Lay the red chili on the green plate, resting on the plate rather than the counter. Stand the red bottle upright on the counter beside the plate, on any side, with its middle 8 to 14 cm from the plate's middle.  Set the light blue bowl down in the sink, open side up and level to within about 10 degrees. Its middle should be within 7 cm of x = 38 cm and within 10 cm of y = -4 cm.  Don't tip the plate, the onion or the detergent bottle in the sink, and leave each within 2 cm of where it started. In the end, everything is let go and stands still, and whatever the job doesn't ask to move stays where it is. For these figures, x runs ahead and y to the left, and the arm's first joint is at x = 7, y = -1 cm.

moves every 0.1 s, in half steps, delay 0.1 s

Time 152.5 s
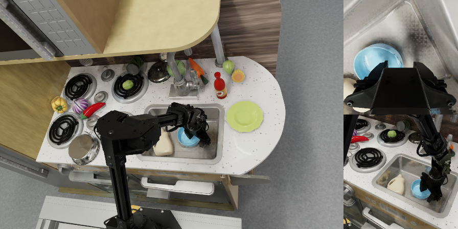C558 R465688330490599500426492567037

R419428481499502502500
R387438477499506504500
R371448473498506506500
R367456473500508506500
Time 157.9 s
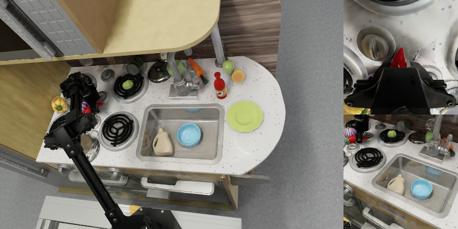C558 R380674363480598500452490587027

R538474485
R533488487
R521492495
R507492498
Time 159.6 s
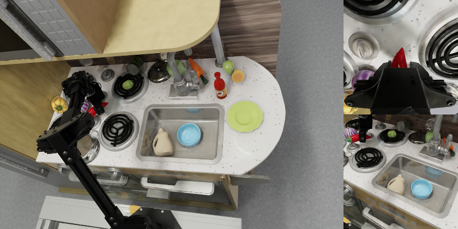C558 R390669357480598500451490586026

R613476444
R622474443
R626476442499504502490
R627478445497504503490
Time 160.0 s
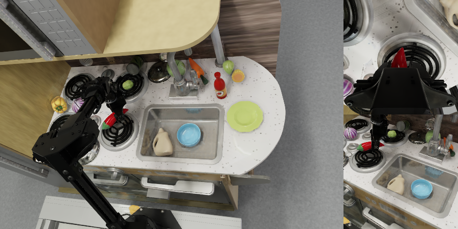C558 R412665345479598499450490586026

R631482451
R638486451496504499490
R638492462496506499490
R641498470
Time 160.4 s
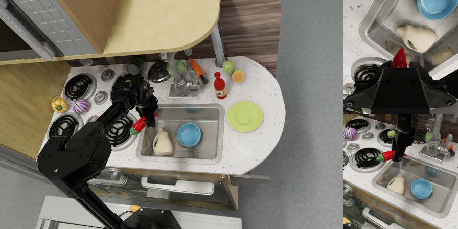C558 R437662336477597499450489586026

R644502478
R646506485496504500490
R646510502
R642522511495504502490
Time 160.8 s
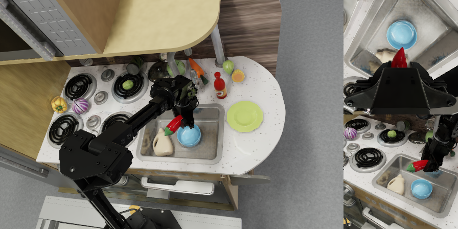C558 R464660333477597500451488586026

R639530518495504502490
R636534521493502502490
R626540520494502500490
R614544517
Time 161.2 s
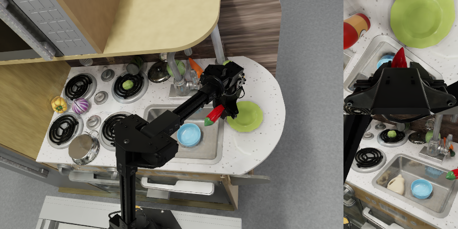C558 R490663338475597499452489587026

R578548509
R552550505
R520548497
R505542493495498502490
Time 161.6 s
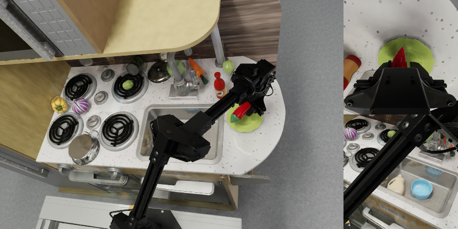C558 R504671340475597499453489588026

R500526494
R501514496
R503508497
R503506499
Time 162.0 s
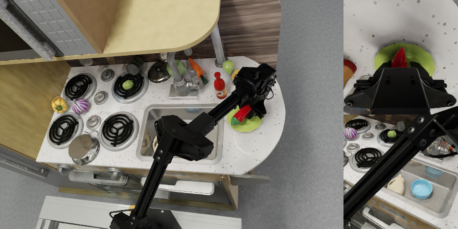C558 R504674340474596497452490587026

R503508497
R503508497
R501506498
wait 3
R500502500500500500514
R500500500500500500511
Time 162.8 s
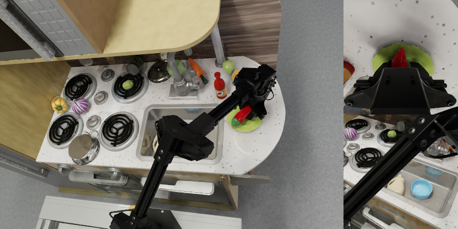C558 R505675340474597496452490587027

R500502500500500500509
hold
hold
hold
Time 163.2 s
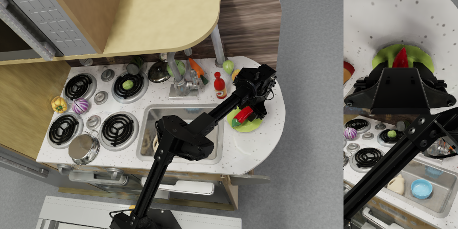C558 R505675340474597496452490587036

R505472504501502498500
R510442506504502495500
R496422511505500498500
R478418511
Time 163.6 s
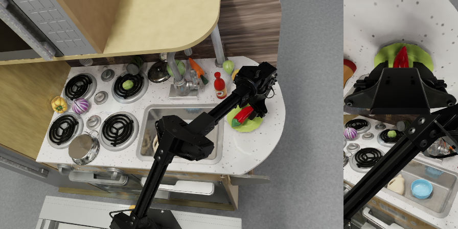C558 R505672340474596496452491587036

R461426512504500500500
R450444508
R452460507
R463470507
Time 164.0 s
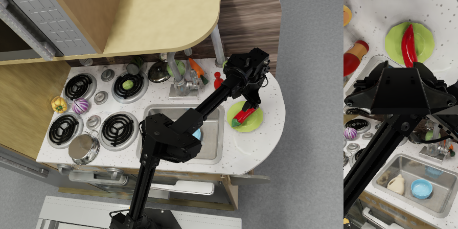C558 R500660340476597497452491587036

R481480503
R492488503
R494492504
R494492504
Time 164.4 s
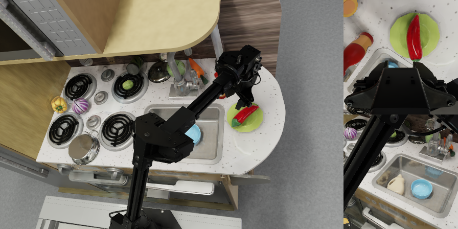C558 R497657341476597497452491587036

R494494504
R494494504
R497494503
R497494501
hold
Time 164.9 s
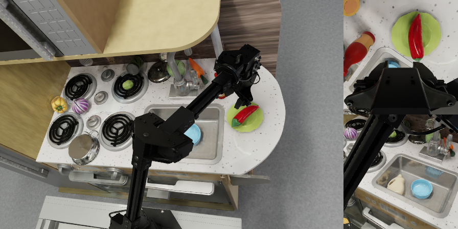C558 R497657341476597498452490587036

hold
hold
hold
hold
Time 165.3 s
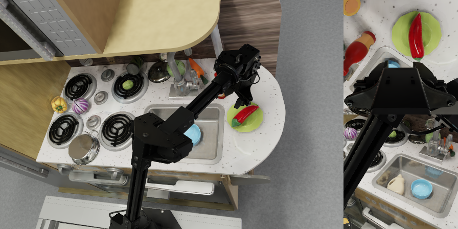C558 R496657341476597498452490587036

hold
hold
hold
hold
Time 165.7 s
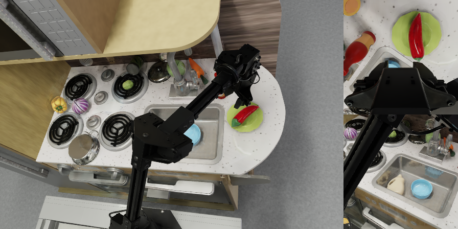C558 R496657341476597498452490587036

hold
hold
hold
hold
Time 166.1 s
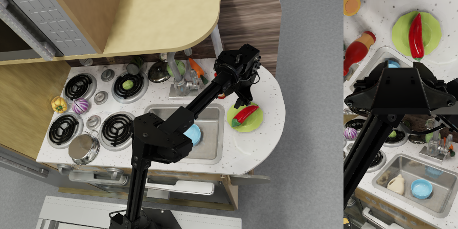C558 R496657341476597498452490587036

done
